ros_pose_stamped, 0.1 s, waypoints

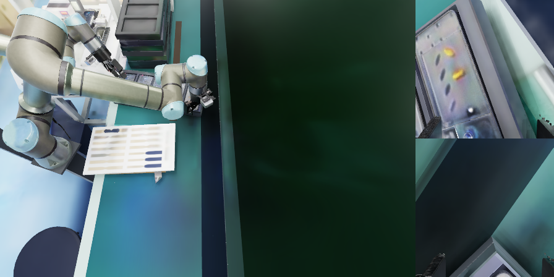R 414 -823 22, 0 1 -100, -80 60 0, 88. L 473 -368 28, -16 -50 -85, 25 81 -53, 88. Camera -120 -1033 915, 40 12 -91, 31 -95 1
right_pose: {position: {x: 0.4137, y: -0.8230, z: 0.0225}, orientation: {x: -0.447, y: 0.895, z: 0.002, w: 0.003}}
right_gripper: {position: 0.0876}
left_pose: {position: {x: 0.4725, y: -0.3680, z: 0.0280}, orientation: {x: -0.141, y: -0.952, z: 0.270, w: 0.042}}
left_gripper: {position: 0.0876}

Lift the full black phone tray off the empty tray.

right_pose: {position: {x: 0.4139, y: -0.8220, z: 0.0171}, orientation: {x: -0.448, y: 0.894, z: 0.003, w: 0.003}}
left_pose: {position: {x: 0.4739, y: -0.3693, z: 0.0258}, orientation: {x: -0.141, y: -0.950, z: 0.274, w: 0.040}}
